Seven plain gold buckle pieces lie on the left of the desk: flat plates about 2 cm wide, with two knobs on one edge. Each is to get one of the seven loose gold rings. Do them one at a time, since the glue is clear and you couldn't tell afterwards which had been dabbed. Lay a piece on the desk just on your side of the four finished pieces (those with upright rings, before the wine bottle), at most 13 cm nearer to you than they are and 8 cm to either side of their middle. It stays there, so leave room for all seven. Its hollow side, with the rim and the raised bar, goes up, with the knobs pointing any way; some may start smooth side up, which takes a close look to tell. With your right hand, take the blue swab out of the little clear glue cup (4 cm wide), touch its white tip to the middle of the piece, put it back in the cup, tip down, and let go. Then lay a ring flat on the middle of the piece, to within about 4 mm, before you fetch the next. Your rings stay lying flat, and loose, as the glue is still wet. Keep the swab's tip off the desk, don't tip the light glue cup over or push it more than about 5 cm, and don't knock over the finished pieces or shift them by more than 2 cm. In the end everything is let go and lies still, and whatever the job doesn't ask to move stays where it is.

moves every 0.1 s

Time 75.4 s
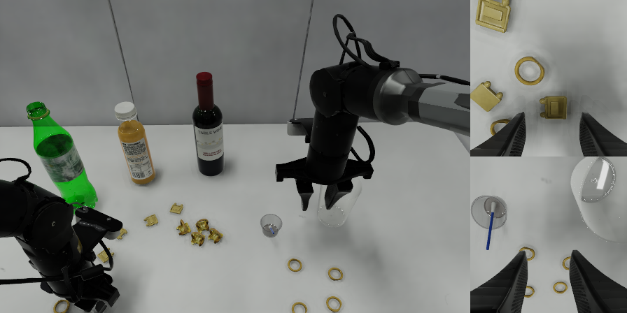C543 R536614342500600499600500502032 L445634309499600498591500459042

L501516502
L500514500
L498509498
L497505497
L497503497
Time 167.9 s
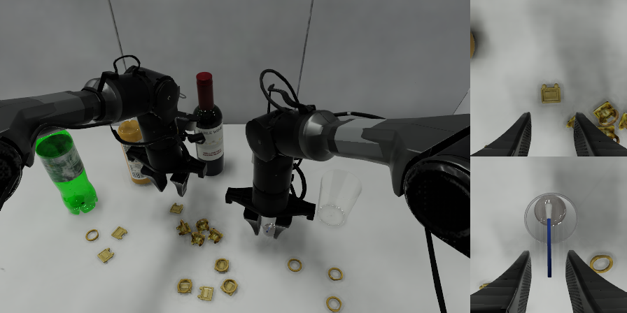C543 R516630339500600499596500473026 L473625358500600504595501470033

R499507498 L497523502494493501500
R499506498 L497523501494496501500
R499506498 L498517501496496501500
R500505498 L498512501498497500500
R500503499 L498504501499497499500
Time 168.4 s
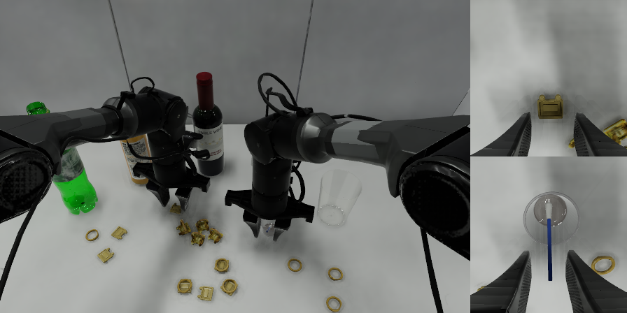C543 R516631339501600498596499473026 L473634358498600498596502472033

L498498503500497499500
L498497502500497499500
L498497502500497499500
L498497502500497499500
L498497502500497499500
L498497502
L499497502
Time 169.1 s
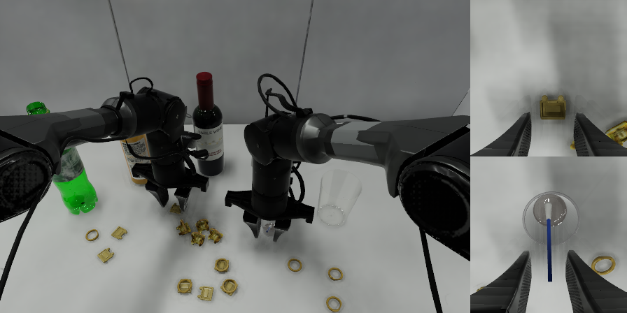C543 R516631339501600498596499473026 L472634358498600498597502474033

L500497501
L501497501
L501498501
L500498501
hold
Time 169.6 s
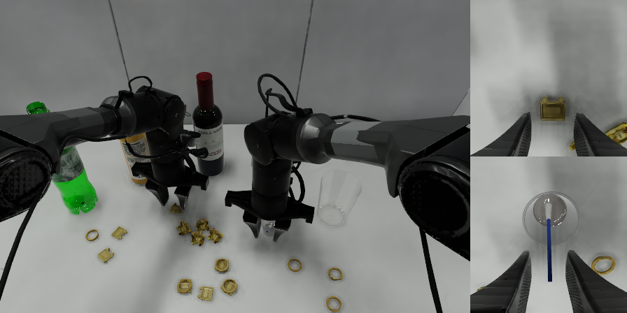C543 R516631339501600498596499473026 L472634358498600498597501475033

hold
hold
R500500500500500500473
R500499500500500500473
R500499500500500500488
hold
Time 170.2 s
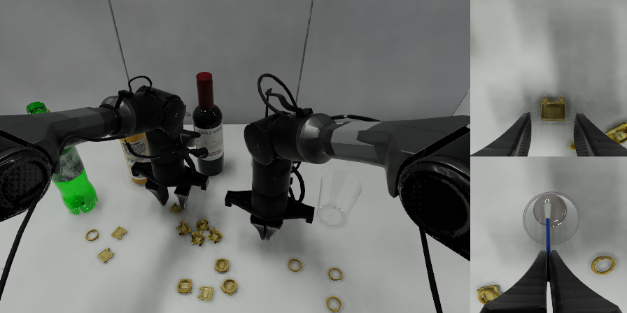C543 R516631339501600498596499473001 L472634358498600498597501475033

R500493500
R500487500
R499476500
R498466501
R489467492
R482473484500501501499
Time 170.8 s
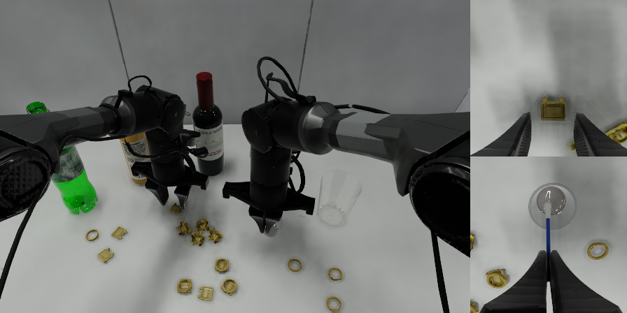C543 R515625338501600498596498473001 L472634358499600498597501475033

R467483468
R457489457
R449491448500502501499
R446493443
R450494446500503502499
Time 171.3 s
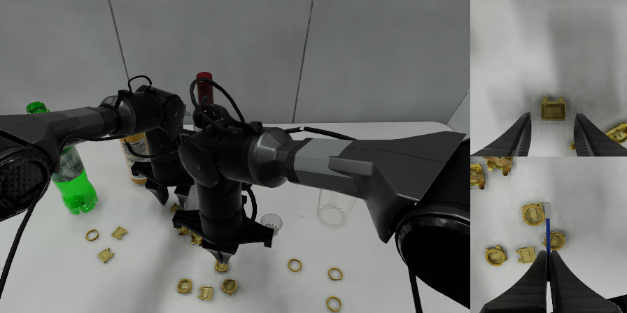C543 R496622320502600499596498473001 L472634358499600498597501475033

R454495450500504502499
R468499465500504502499
R479504478500503502499
R491512489
R498518495
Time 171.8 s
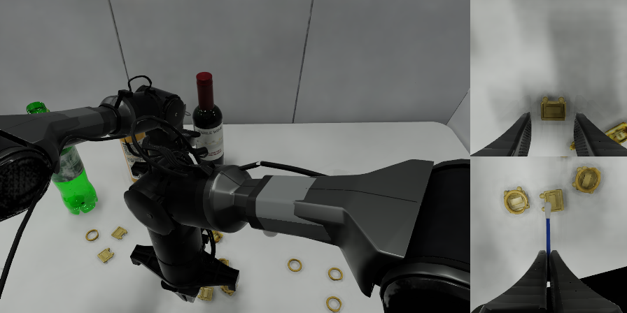C543 R486624308501600499596499471001 L472634358499600498597501475033

R501519497
R502517497
R501510498
R501504498
R500501498
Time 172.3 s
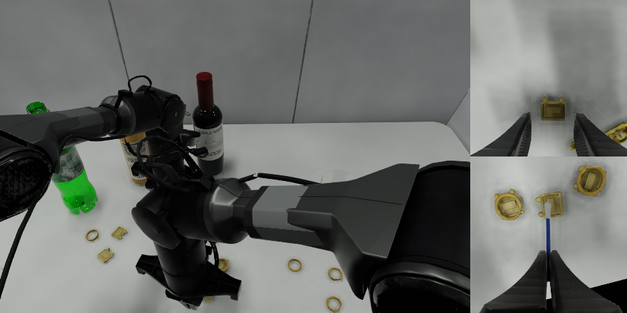C543 R487628307501600499596499471001 L472634358499600498597501475033

hold
hold
R501502497
R502504496
R502506497
R501506498
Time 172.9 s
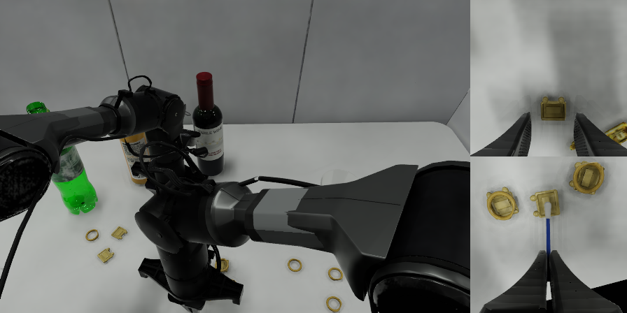C543 R487630307501600499596498470001 L472634358499600498597501475033

R500506499
R499506499
R500505499
R500504499
R500504499
R500504499
R500504499
R500503499
R500503499
R500503499
R500497500
R500490500
R507480507499500499499
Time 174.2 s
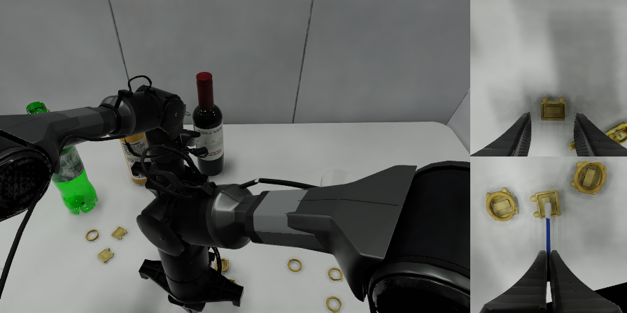C543 R487631307501600499595499470001 L472634358499600498597501475033

R513469514
R525465530499499499499
R534466543
R544475553500498501499
R549482557
